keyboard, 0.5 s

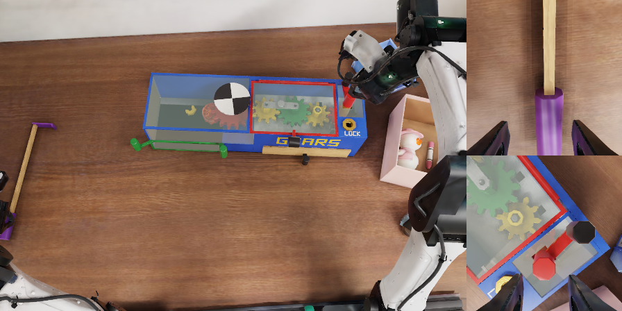R 250 697 430, -27 93 24, 68 1 73, 33. L -534 850 188, 0 100 9, 100 0 -6, 44. Camera 885, -1 93 37, 100 1 0

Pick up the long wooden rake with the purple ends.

L> d5 f13 s1 k1 x1
